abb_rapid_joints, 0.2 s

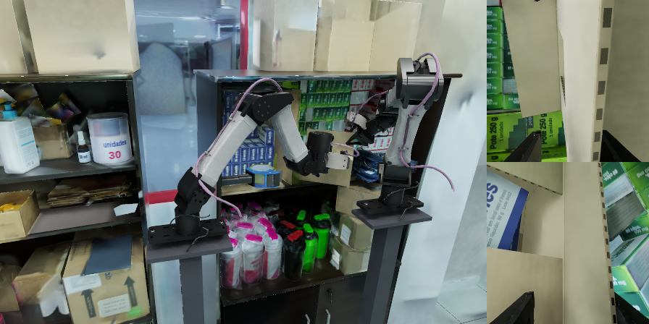R joints -30 71 40 -21 -43 -84, 314 -358 164, 73 37 -57, 68 -48 56, 42. L joints -75 131 70 54 -39 86, 254 -208 129, 81 -57 -10, -7 7 -99, 33. Camera -695 352 460, 91 -25 -33, -26 -97 1
T_ROB_R: MoveAbsJ [-30.1,71.4,40.0,-20.8,-43.4,-84.3], vmax, fine, tool0;
T_ROB_R: g_MoveTo 42.2;
T_ROB_L: MoveAbsJ [-74.5,131.2,69.8,53.6,-39.1,86.0], vmax, fine, tool0;
T_ROB_L: g_MoveTo 33.3;

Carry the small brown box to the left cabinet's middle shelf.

T_ROB_R: MoveAbsJ [-29.3,69.9,38.1,-19.0,-41.3,-83.6], vmax, fine, tool0;
T_ROB_R: g_MoveTo 29.3;
T_ROB_L: g_MoveTo 20.1;
